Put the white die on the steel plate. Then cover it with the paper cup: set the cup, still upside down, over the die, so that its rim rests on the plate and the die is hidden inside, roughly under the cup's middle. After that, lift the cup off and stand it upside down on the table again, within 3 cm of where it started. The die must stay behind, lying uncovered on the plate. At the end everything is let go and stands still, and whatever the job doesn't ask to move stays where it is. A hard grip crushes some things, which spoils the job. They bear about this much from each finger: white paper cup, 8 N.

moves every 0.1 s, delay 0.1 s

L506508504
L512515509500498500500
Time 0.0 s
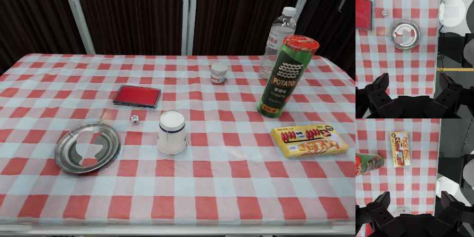C546 R556521309502600495504495400085e556431195 L431519307500600496501496400085e432432192

L521526514500497500500
L528536518500495500500
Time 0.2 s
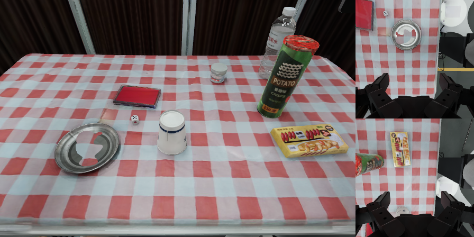C546 R556521309502600495504495400085e556431195 L432520309500600498501498400085e432431193

L532540518499495500500
L533543519499494499460
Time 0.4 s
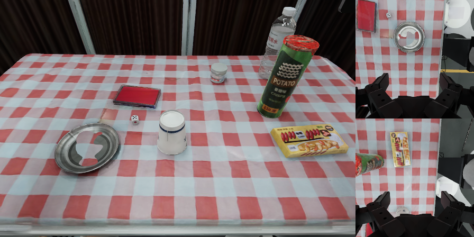C546 R556521309502600495504495400085e556431195 L436525312499600499503499400085e432430197

L533543520499494499460
L532543521499493499462
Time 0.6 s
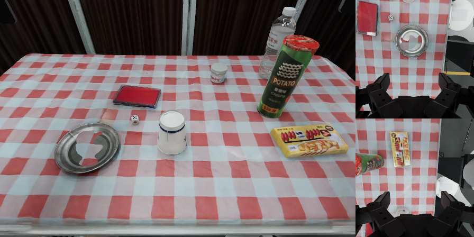C546 R556521309502600495504495400085e556431195 L440530315499600499505499400073e433428202

L524533515499495499471
L525533515498495499479
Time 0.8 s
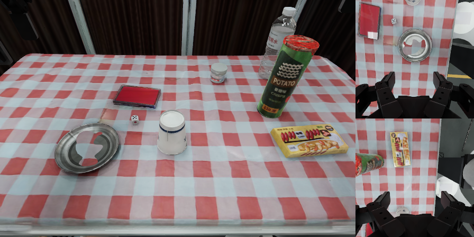C546 R556521309502600495504495400085e556431195 L444536317499600499507499400056e433426208

L526533517499494499488
L530535520499494499500
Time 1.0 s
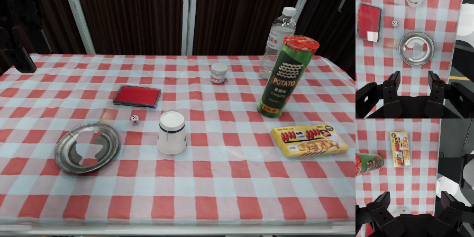C546 R556521309502600495504495400085e556431195 L447539319499600499508499400043e434425213

L525529516499495499500
L527531517498495499500
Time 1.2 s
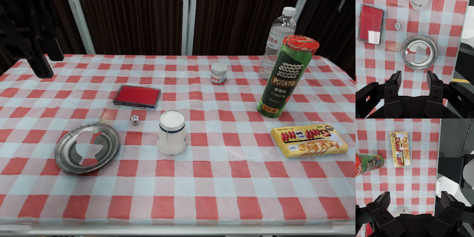C546 R556521309502600495504495400085e556431195 L450544321499600500510500401044e434425218

L528533519499494499500
L531537522499494499500
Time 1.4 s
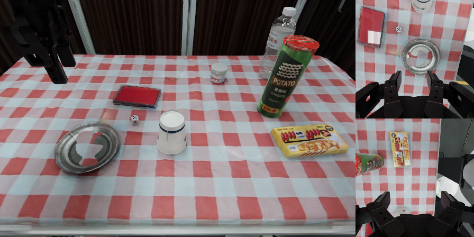C546 R556521309502600495504495400085e556431195 L453547323499600500512500401044e435424223

L525531517499495499500
L525534518499495499500
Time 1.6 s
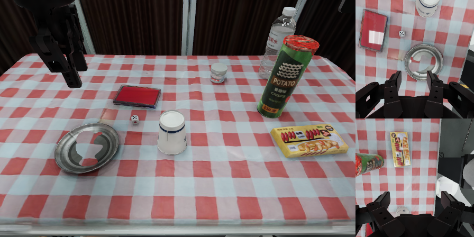C546 R556521309502600495504495400085e556431195 L457551326500600500514500401044e436424229

L525536519499495500500
L527540521499494500500
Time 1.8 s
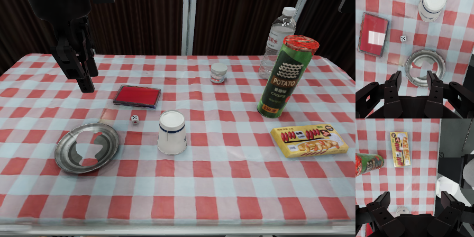C546 R556521309502600495504495400085e556431195 L460555328500600500516500401044e437425234

L522533517499496500500
L522535517499497500500
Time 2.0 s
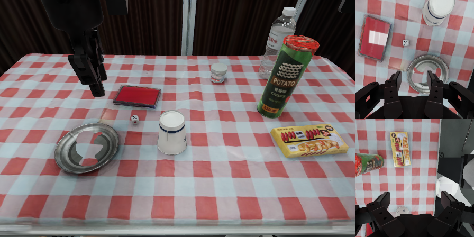C546 R556521309502600495504495400085e556431195 L463560330501600500518500402044e437425240

L520535517499497500500
L520534516499497501500
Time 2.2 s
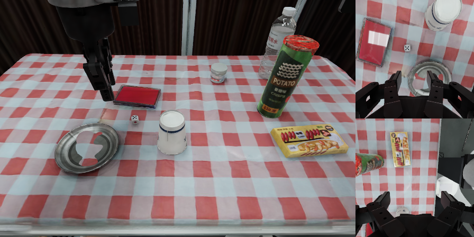C546 R556521309502600495504495400085e556431195 L465564332501600500519500402044e438427246

L519532514
L516527512
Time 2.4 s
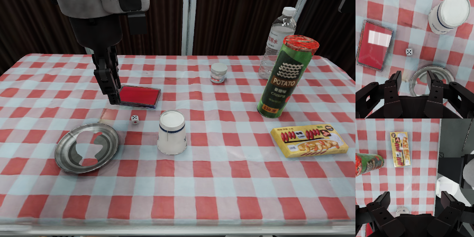C546 R556521309502600495504495400085e556431195 L468568333500600500520500402044e438428251

L513524510
L510521509
